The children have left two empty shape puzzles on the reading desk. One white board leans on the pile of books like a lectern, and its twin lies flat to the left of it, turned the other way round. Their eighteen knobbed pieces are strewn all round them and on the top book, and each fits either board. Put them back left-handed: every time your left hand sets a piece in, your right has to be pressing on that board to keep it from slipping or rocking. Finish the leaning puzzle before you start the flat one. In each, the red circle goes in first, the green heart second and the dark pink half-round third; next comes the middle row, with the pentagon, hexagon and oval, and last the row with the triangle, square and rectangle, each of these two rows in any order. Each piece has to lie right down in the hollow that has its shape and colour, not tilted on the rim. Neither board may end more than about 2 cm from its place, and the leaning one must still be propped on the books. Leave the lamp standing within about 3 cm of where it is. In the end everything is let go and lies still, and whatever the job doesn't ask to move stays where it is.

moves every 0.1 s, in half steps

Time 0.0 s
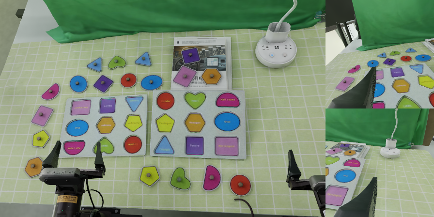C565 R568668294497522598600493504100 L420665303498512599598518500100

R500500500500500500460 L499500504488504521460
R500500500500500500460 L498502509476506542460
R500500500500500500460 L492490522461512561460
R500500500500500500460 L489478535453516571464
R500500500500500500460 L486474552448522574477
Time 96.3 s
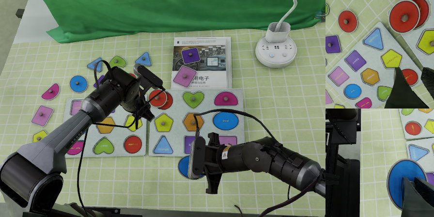C565 R493680288441580505506497600012 L456680333493598519573518434034

R439612502511454473500 L508540519501506504500
R436616505500472480500 L507520513
R454602505495488485500 L506510511
R470586504494496491500 L506506509
R483550506 L506506509
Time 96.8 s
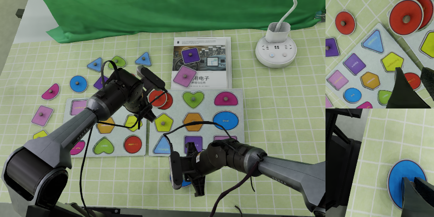C565 R486701286453588494486500599012 L456683334492598519572518433032

R487522507 L506506509
R489506508 L504506507
R491502508 L503504505
R491502508
R493504507
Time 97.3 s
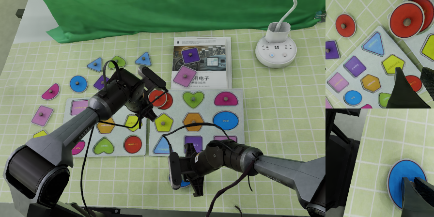C565 R485703287453588493486500599012 L457684335492598520571519432032

R493502507
R495500505
R496498503
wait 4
R500506500
R500512500
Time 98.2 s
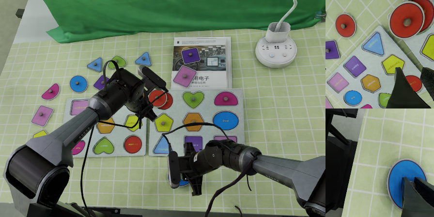C565 R484704288452588494487500599012 L457684335492598520571519432032

R500516500
R502516498
R504516497
R505514497
R507512494
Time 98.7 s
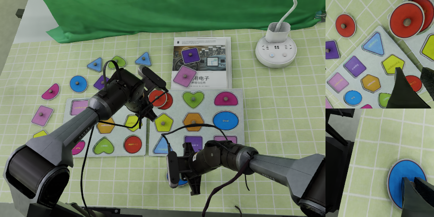C565 R483706288452587495487499599012 L457684335492598520571519432032

R507510494
R507508494
R509508494
R509506494
R507506494
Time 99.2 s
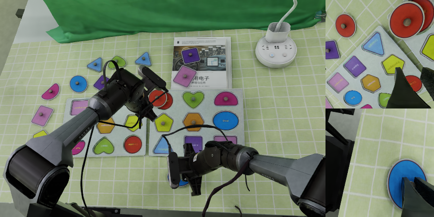C565 R484707288452588494487499599012 L457684335492598520571519432032

R504502497
hold
hold
hold
R500500500500500500518
R500500500500500500518
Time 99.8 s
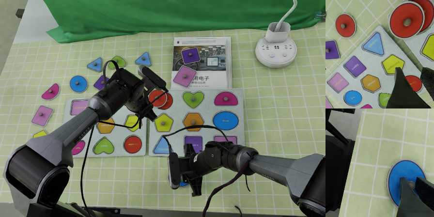C565 R484707287452588494487500599023 L457684335492598520571519432032

R500500500500500500511
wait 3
R500498500
R500494500
R500482500
R500468500
R498454502
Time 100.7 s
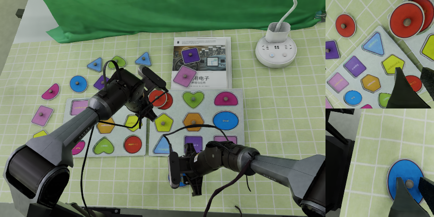C565 R484705288453588495488500599029 L457684335492598520571519432032

R496444501
R496456501
R498472500
R498484498
R496488501
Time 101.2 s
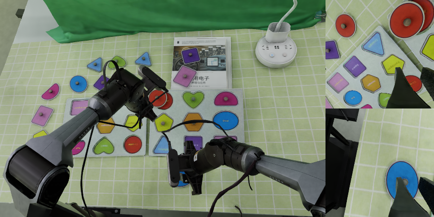C565 R484700288453588495488500599029 L457684335492598520571519432032

R496488501
R496486501
R496490501
R498494500
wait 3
R513492503491520494495 L516490501503496493500
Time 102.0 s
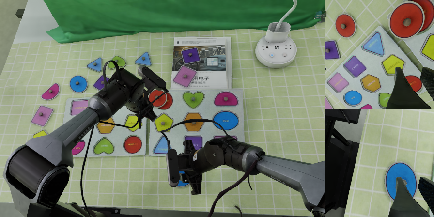C565 R484699288452588495488500599028 L457684335492598520571519432032

R526484507483538487495 L533482501507494486500
R544484516474568485493 L562506492509496482500
R555488521472586483493 L582530481508498480500
R569496529470602484493 L581558469501502485500
R581504528470610484493 L572576463494506491500
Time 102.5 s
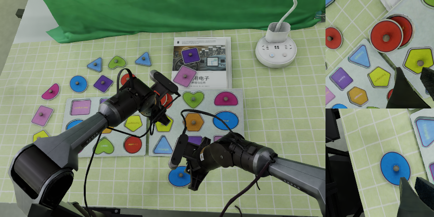C565 R493695291460592502538515591016 L468689333500597524572516432032

R590510529471614488493 L544574467491506498500
R593512528473614489494 L525564471490504502500
R594516530478614492495 L511538482494500501500
R596516530480614494500 L506518489
R596518531483616495500 L503506493
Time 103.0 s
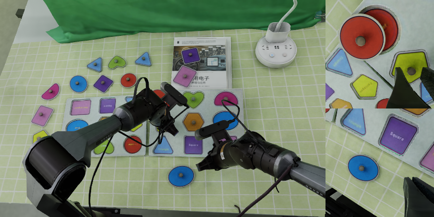C565 R511696297473595513592521533005 L472698329500598520569514429032

R597520533485616499500 L503502495
R589522535492604502500 L503502493
R583522536497592505500 L503502495
R569530529498564502500 L501502496
R563538518498540500500
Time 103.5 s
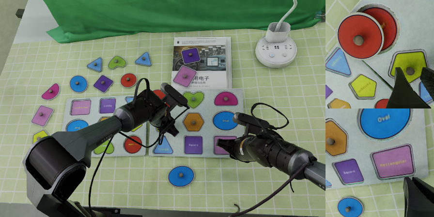C565 R527700303485596522593522469005 L472699328500598520570514430032

R540532508500518498500
R521524502500506498500
R508516500
R506514499
R508514498
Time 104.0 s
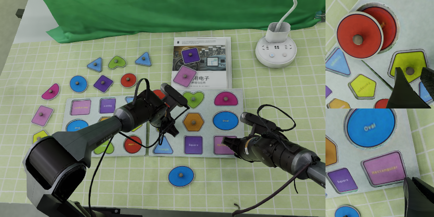C565 R530702304486596524591522465005 L472699328500598519570514430032

R508514498
R506512499
R502506500
hold
hold
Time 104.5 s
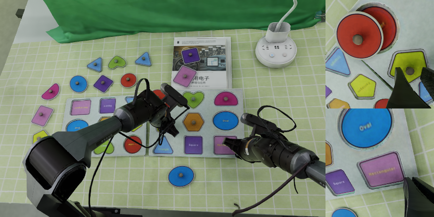C565 R531703304487596523591521464005 L472699328500598519570514430032

hold
R498504502
R499510504
R499510504
R499510504
R500508502
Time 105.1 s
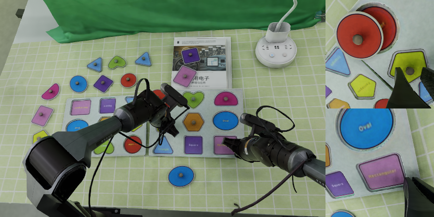C565 R531705304487596523591521464005 L472699328500598519570514430032

R500506502
R500506502
R500506502
R502506500
R502506498
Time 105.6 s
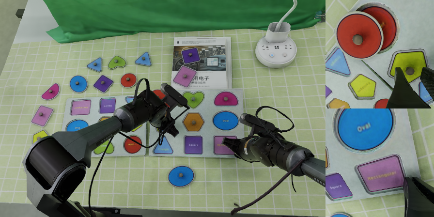C565 R531706305487596523591521464005 L472699328500598519570514430032

R502506498
R502506498
R504508497
R504510497
R503510495
R503510495
R504510497
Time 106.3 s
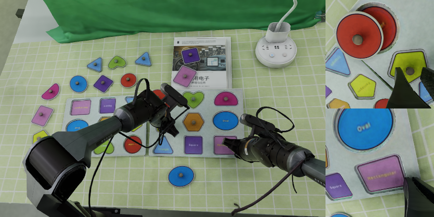C565 R531706305486596523591522465005 L472699328500598519570514430032

R504510497
R503510495
R504510497
R504510497
R503510495
R503510495 L500510500500500500495
R504510497 L500518498500500500495
R504508497 L498522498500500500493
R503510495 L498524500500500500493
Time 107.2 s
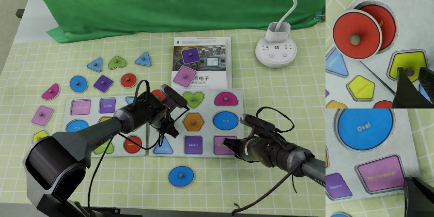C565 R531706305486596524591522465005 L472700328502598520570513430025

R503510495 L498520502500500500493
R504508497 L496516503498500502493
R504508497 L496512503498500502493
R503510495 L495510503498500502493
R504508497 L496510503498500502493
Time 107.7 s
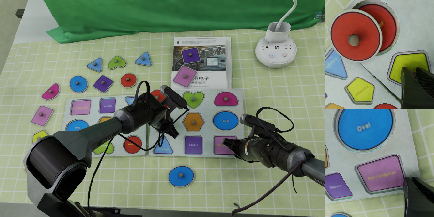C565 R531706305486596524591522465005 L472701328502598520570513430015

R503508495 L498510500498500502494
R503510495 L498502498498500502495
R503510495 L497494496498500502495
R503508495 L499480494498500502495
R503508495 L498466490498502502506
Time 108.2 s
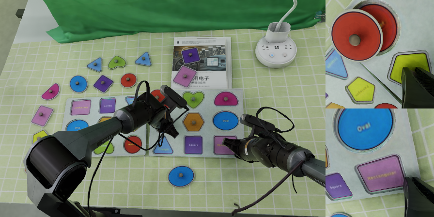C565 R531706305486596524591522465005 L472701328502598520570513430012

R503510495 L500452490
R503510495 L500444488
R503508495 L489446474496498499500
R503508495 L476452460491496498500
R503508495 L444478428485492497500
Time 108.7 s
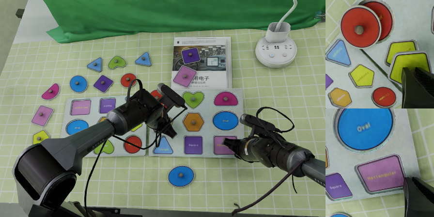C565 R531706305486596524591522465005 L470693323502598517571511431012

R504508497 L415504401481490498500
R504508497 L393526383478486500500
R503508495 L386536380478482502500
R503508495 L395542393484478499500
R504508497 L403546405491476496500
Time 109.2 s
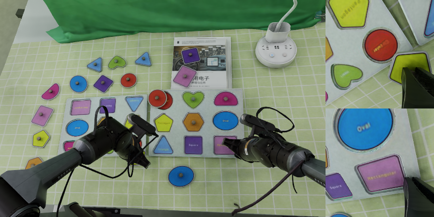C565 R531706305486596524591522465005 L449700299499600502579502439012

R504508497 L426546425495482497500
R503508495 L443544438496488499500
R503508495 L469532468500494500500
R503508495 L487522488
R503508495 L498510500
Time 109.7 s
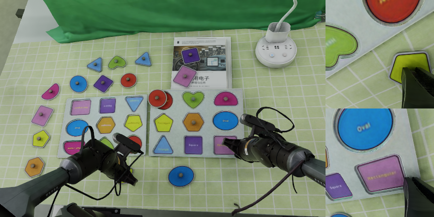C565 R531706305486596524591522465005 L440707289499600499583500444012

R504508497 L498506502
R503510495 L496504501
R503508495 L496504501
R504508497 L496504501
R503508495 L496504501
R503508495 L496504501
R504508497 L496504501
R504508497 L496504501502500500520
R503508495 L496504501500500500520
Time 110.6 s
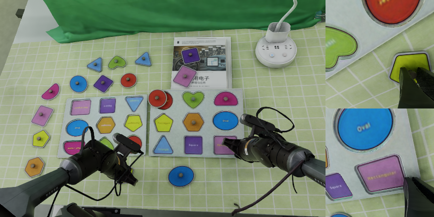C565 R531706305486596524591522465005 L440708289499600500583500444024

R503510495 L496502501500500500513
R503510495
R503508495
R503508495
R503508495
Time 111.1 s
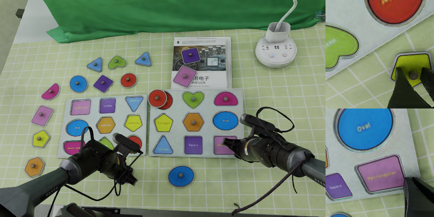C565 R531706305486596524591522465005 L440708289500600500583500445031

R504508497 L500488500
R504508497 L500476500
R503510495 L508452509506506499500
R503508495 L516432517512514498500
R503508495 L555426542520532496500
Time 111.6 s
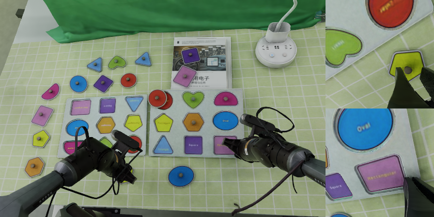C565 R531706305486596524591522465005 L440703290500600502583501444031

R503508495 L592430563524546495500
R503508495 L620446580524550495500
R504508497 L632462585520546498500
R503510495 L638476584518540498500
R503508495 L640480588518536496500
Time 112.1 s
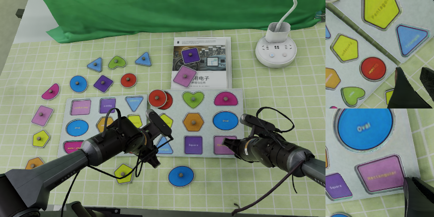C565 R531706305486596524591522465005 L464693307504599514560509421031

R504508497 L642486587519530494500
R503508495 L642490587519528494500
R503508495 L642498585518522490500
R503508495 L637502582520518488500
R504508497 L602514561514512491500
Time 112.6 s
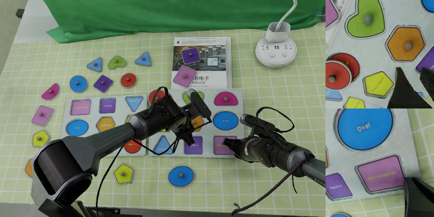C565 R531706305486596524591522465005 L491695324511597524547516413031

R503510495 L567524539509506494500
R503510495 L535516520
R504508497 L520502510
R504508497 L515490505
R503508495 L515488505
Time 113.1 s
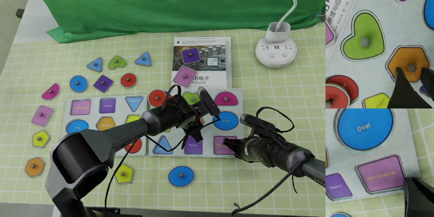C565 R531706305486596524591522465005 L495699327511596525546517413031

R503510495 L515488505
R503510495 L515488505
R503508495 L511490502
R503508495 L506494501
R503508495 L504496499
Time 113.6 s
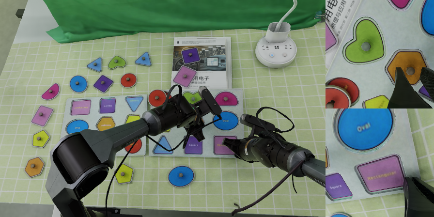C565 R531706305486596524591522465005 L497698328513596526546518413031

R503508495
R503508495
R504508497
R503508495
R503510495 L497514495498500500495
R503508495 L494528491498500502495
R503508495 L493534493498500502493
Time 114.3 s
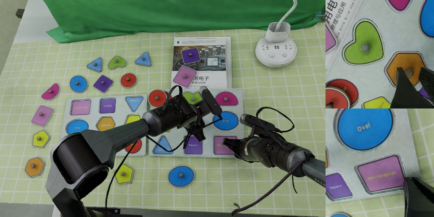C565 R531706305486596524591522465005 L497699328514595527546518413027

R503508495 L493536493496500503493
R503508495 L493526495496502503493
R503508495 L493518495496500503493
R503508495 L491514496496500503493
R503508495 L491512496496500503493
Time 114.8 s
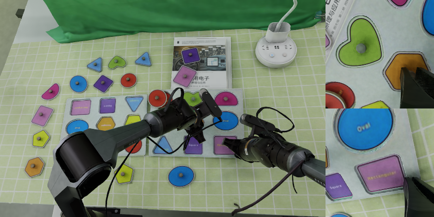C565 R531706305486596524591522465005 L498701328514595526546518413015

R503510495 L491512496496500503494
R503508495 L493512495496500503495
R503508495 L497500496498500502495
R503508495 L500488498500500500495
R503510495 L499474494500500500495
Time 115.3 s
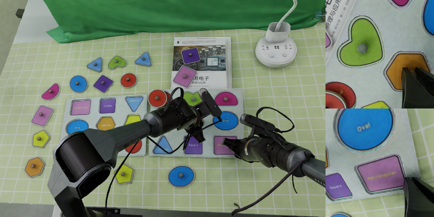C565 R531706305486596524591522465005 L497701328514595527546518413012

R503508495 L498462492498500500506
R503508495 L500450490
R503508495 L502442489
R503510495 L496444478497496496500
R503510495 L489448467494490493500
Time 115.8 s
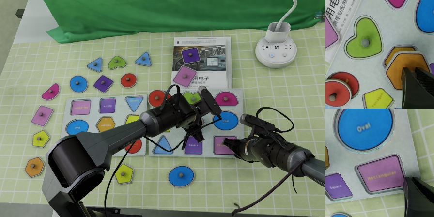C565 R531706305486596524591522465005 L496694326513596525546517413012

R503508495 L464470442488484492500
R503508495 L439492421484480493500
R503508495 L417514403481480496500
R503508495 L412522398483480495500
R503508495 L412528398483480495500
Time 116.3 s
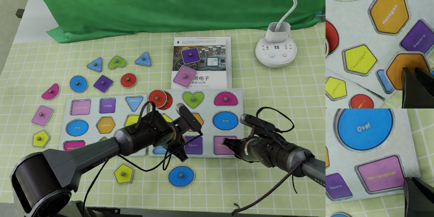C565 R531706305486596524591522465005 L481695308511598515556506418012

R503508495 L412532399485480497500
R503510495 L423536412489484496500
R503510495 L432536424494490493500
R503508495 L447536441497496496500
R503508495 L457534451496498499500
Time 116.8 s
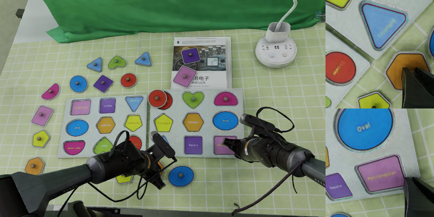C565 R531706305486596524591522465005 L464704290510599509562501422012

R503508495 L478528474
R503508495 L494520489
R503508495 L504508499
R503508495 L504504501
R503510495
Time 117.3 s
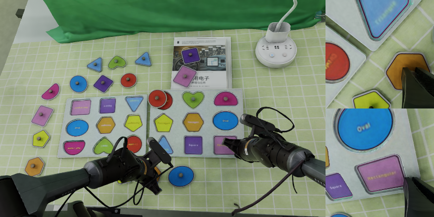C565 R531706305486596524591522465005 L463707288511599508562500422012

R503510495
R503508495
R503508495
R503508495
R503508495
R503508495 L500502498500500502520
R503508495 L500502498500500502520
R503508495 L500500498500500500513
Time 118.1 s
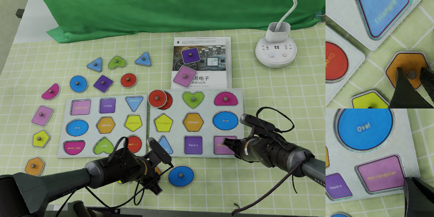C565 R531706305486596524591522465005 L463708288510599508563499422030

R503510495
R503508495
R503508495
R503508495
R503508495 L500486500
R503508495 L500474502
R503508495 L511446506505506493500
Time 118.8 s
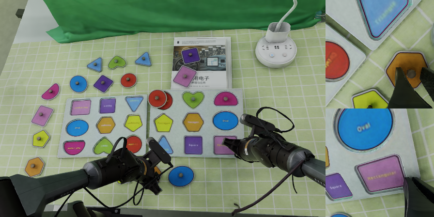C565 R531706305486596524591522465005 L463706288511599509563500422031

R503508495 L527422513507514486500
R503510495 L562406545517520472500
R503508495 L590398570523524463500
R503508495 L611410594527526462500
R503508495 L618420609527526464500
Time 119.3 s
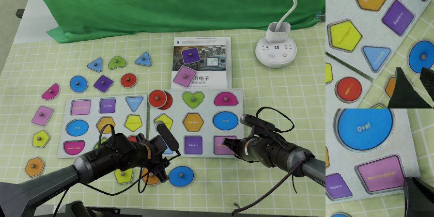C565 R531706305486596524591522465005 L477689299531593517550499413031

R503510495 L624442616527526472500
R503510495 L624454618526526476500
R503508495 L626466619526526478500
R503508495 L627474621529524480500
R503508495 L625486622529522482500
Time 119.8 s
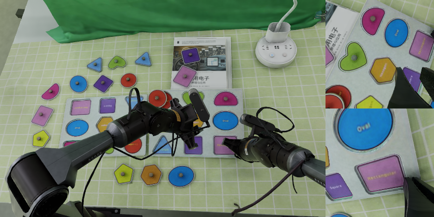C565 R531706305486596524591522465005 L503683321548584524532509406031

R503510495 L623494622529520484500
R503508495 L616510617525514485500
R503508495 L609524613522510485500
R503508495 L577538586513504491500
R503508495 L547544560507500494500
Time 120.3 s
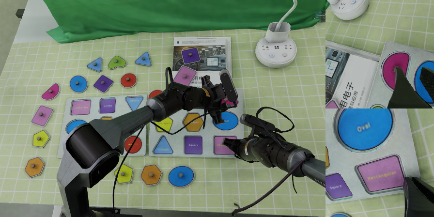C565 R531706305486596524591522465005 L523691341556577529523520405031

R503508495 L520526537
R503508495 L509504523
R503510495 L506488517
R503510495 L503482516503498495500
R503508495 L503484516501498496500
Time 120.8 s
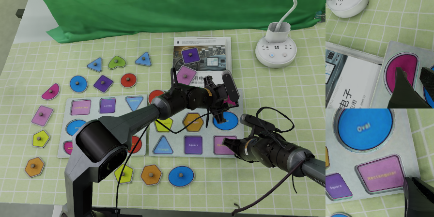C565 R531706305486596524591522465005 L525694343556577530523520405031

R503508495 L503486516
R503508495 L502490510
R503508495 L499498504
R503508495
R503508495
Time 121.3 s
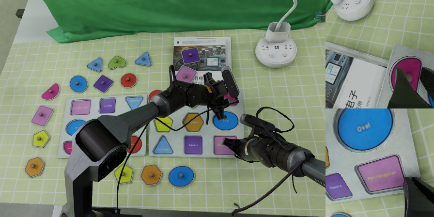C565 R531706305486596524591522465005 L525693345557576531525520405031

R503510495
R503508495
R503508495
R503510495
R503508495 L494516499500500500495
R503508495 L489534498500500500495
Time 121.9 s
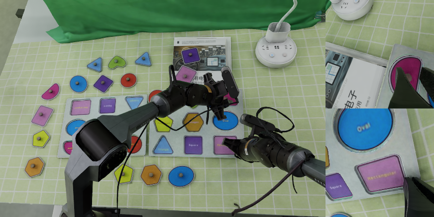C565 R531706305486596524591522465005 L525693345557576530524520405030

R503508495 L490538500500500500493
R503508495 L492534502500498502493
R503508495 L495520503500498500493
R503510495 L496510501500498500493
R503508495 L496508501500498500493
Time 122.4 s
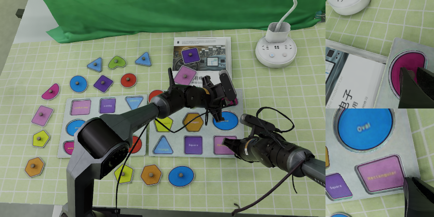C565 R531706305486596524591522465005 L524697345558576530524519405017

R503508495 L496508499500500502493
R503508495 L497510496500500502494
R503508495 L497510496500500502495
R503508495 L497510495500500502495
R503508495 L497508495500500502495
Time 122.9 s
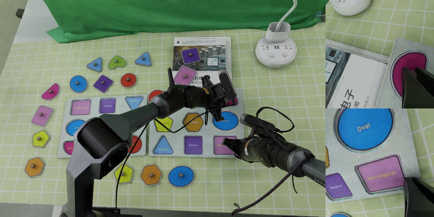C565 R531706305486596524591522465005 L524697346558575531525520405012

R503510495 L501494496500500500506
R503510495 L504480497
R503508495 L503460493
R503508495 L502440489
R503508495 L493430495488492502500
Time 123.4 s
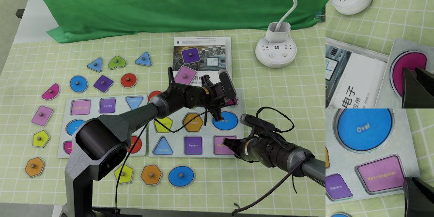C565 R531706305486596524591522465005 L523695345556577530525518405012

R503510495 L484428503478480502500
R503510495 L475442560471460500500
R503508495 L468460615471444498500
R503508495 L471482657482442491500
R505508495 L473502671492446489500
